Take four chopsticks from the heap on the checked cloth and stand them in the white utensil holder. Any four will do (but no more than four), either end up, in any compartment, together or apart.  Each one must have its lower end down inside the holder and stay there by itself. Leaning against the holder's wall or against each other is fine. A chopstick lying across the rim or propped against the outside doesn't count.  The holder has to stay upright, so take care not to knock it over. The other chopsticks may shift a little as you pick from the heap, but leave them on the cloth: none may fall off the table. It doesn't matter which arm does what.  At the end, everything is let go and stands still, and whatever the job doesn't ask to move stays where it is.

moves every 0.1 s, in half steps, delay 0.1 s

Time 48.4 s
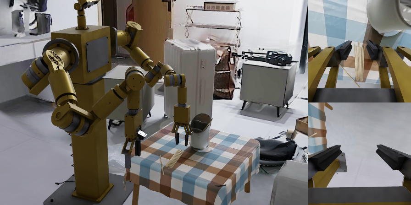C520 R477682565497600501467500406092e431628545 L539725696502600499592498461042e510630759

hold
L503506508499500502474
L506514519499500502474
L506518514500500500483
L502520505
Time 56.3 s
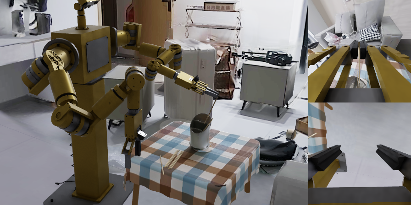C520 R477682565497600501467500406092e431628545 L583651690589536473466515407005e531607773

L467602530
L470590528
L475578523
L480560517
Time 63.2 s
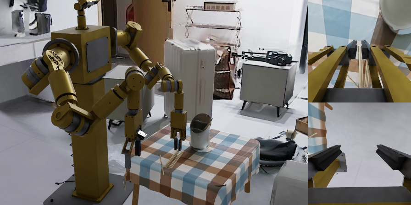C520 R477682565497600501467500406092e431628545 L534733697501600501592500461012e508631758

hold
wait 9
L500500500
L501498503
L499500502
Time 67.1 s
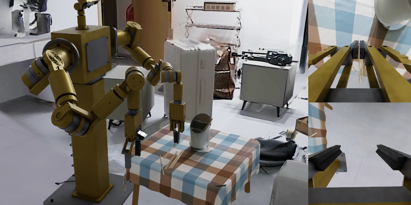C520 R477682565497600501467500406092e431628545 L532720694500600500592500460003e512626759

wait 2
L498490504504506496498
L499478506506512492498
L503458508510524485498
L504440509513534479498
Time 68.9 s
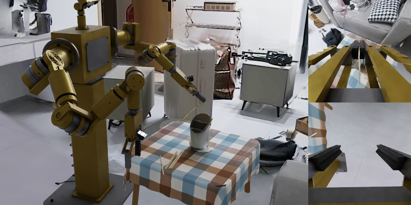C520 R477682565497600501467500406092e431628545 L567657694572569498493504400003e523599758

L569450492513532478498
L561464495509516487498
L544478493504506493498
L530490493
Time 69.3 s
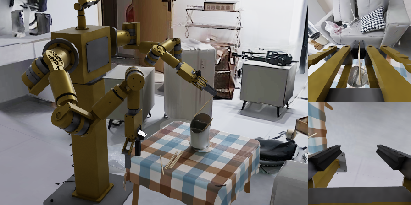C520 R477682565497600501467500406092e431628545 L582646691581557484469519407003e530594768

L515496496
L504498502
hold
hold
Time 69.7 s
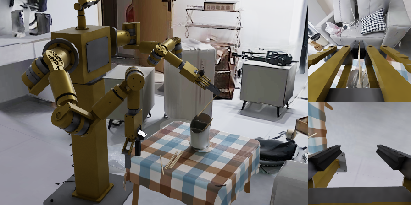C520 R477682565497600501467500406092e431628545 L586645690581556484469519407003e531594769

L503502499497502492498
L503506499495504484498
L499520502492506476498
L498524504489508468498
L483564516496504480498
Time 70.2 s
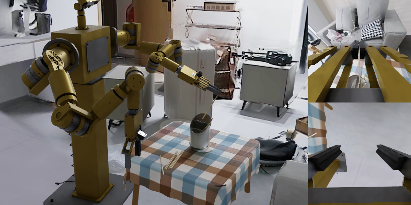C520 R477682565497600501467500406092e431628545 L586644689588541478469517407003e531599770

L470596528
L467604530
L469600529
L471588526
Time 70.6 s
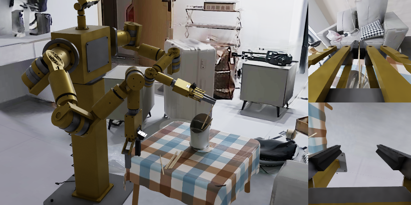C520 R477682565497600501467500406092e431628545 L581662694590536477469518407003e529612772

L475576523
L480558517
L484546514e490536511
L491528509e493526510
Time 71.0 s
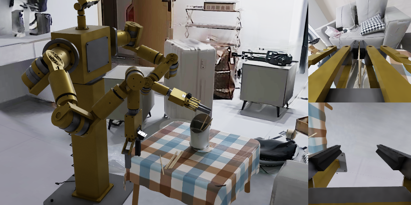C520 R477682565497600501467500406092e431628545 L576676698590536477468518407003e527621773

L494520508
L498508504
hold
hold
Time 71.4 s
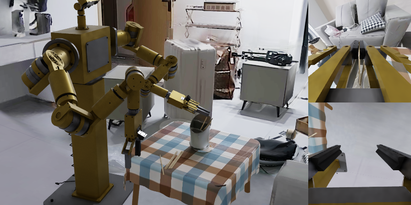C520 R477682565497600501467500406092e431628545 L575679699590536477468519407003e526624774

hold
L496498503500500500540
L492494503500500500540
L483482503500500500532
L473472504500502500513
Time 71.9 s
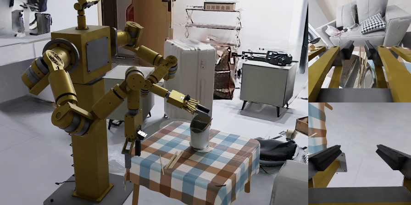C520 R477682565497600501467500406092e431628545 L575678700590536477469519407036e526624774

L461460507
L453450510
L452452507
L455456504
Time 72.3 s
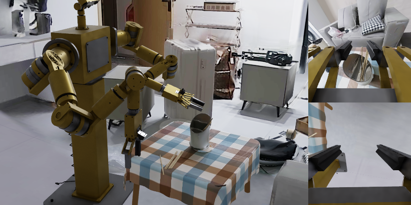C520 R477682565497600501467500406092e431628545 L567669703591536477469519407042e526623773

L470470503
L480482499
L491490500e494510499
L496496498e495510502
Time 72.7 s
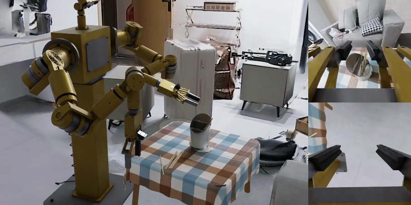C520 R477682565497600501467500406092e431628545 L561663704590536477469519407042e525622770

L499504502
hold
hold
hold
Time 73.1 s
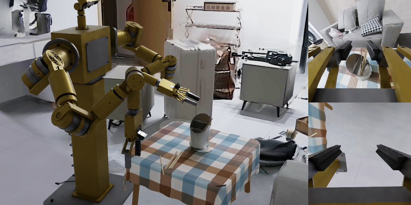C520 R477682565497600501467500406092e431628545 L561663704590536477468519407042e524623771

hold
hold
hold
hold
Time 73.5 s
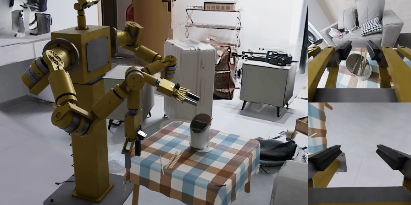C520 R477682565497600501467500406092e431628545 L561663704590536477468519407042e524623771

hold
hold
hold
hold
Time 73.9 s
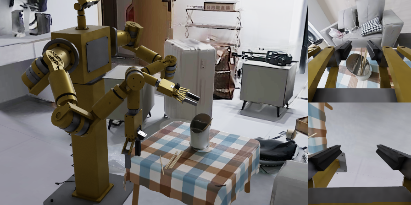C520 R477682565497600501467500406092e431628545 L561663704590536477468519407042e524623771

hold
hold
hold
hold
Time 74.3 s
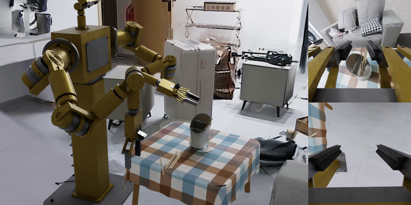C520 R477682565497600501467500406092e431628545 L561663704590536477468519407042e524623771

done
